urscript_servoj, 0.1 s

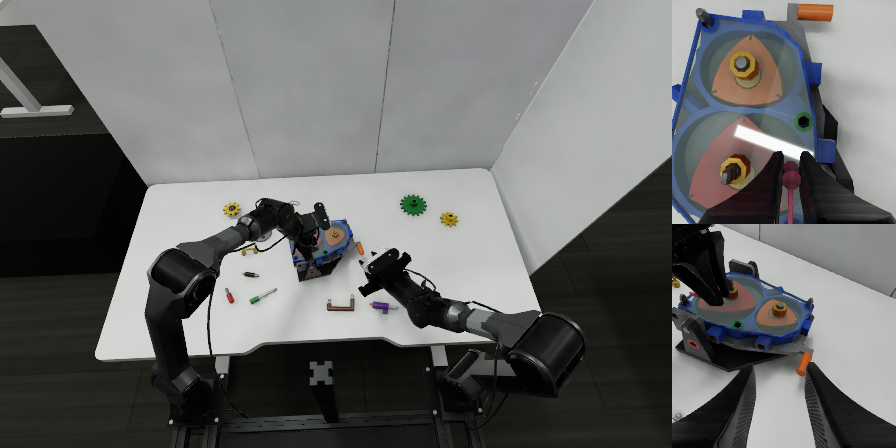R joints 42 76 -19 21 -26 -24, 276 -116 160, 77 47 -44, 57 -81 12, 31. L joints -34 111 -82 -12 46 47, 354 29 107, 15 -30 -94, -96 -29 -6, 10. Camera -154 -43 970, 56 1 -83, -2 -100 -2
servoj([0.7249, 1.3294, -0.3319, 0.3612, -0.4464, -0.4271]) # right
rq_move(176) # right
servoj([-0.5894, 1.9438, -1.4286, -0.2029, 0.8115, 0.8219]) # left
rq_move(229) # left

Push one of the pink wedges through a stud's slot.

servoj([-0.5534, 1.9882, -1.4262, -0.3202, 0.8237, 0.9910]) # left
rq_move(255) # left
